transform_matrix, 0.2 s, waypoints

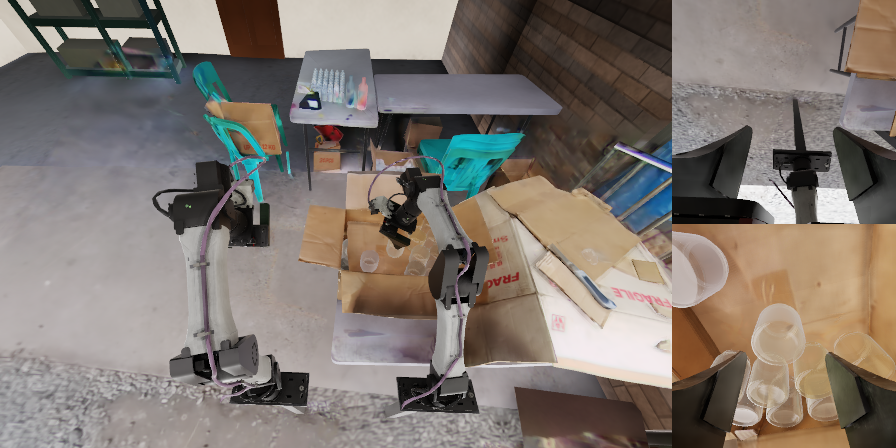R 437 -150 227, 10 30 -95, 96 -29 1, 82. L 276 280 403, 50 2 -87, 4 -100 0, 87. Camera -93 44 958, 62 2 -79, 4 -100 0
right matrix: 0.276 0.955 0.104 0.437 0.907 -0.295 0.301 -0.150 0.318 0.011 -0.948 0.227; gripper: 0.082
left matrix: 0.865 0.039 0.500 0.276 0.036 -0.999 0.017 0.280 0.500 0.003 -0.866 0.403; gripper: 0.087

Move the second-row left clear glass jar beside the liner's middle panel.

right matrix: 0.187 0.980 0.065 0.431 0.912 -0.197 0.361 -0.144 0.366 -0.009 -0.930 0.233
